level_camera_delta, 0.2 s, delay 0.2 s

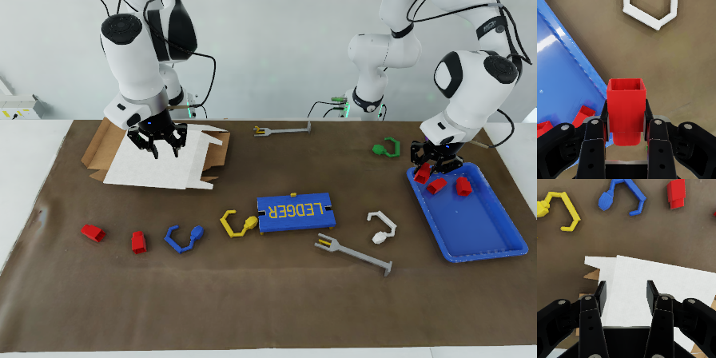R -253 643 534, -1 100 -1, -99 -1 -11, 49. L 458 719 541, -4 100 -1, -90 -3 43, 31. Camera 876, 2 82 58, 100 -2 0

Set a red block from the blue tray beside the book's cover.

R500500500500500500499 L432480525502491497469
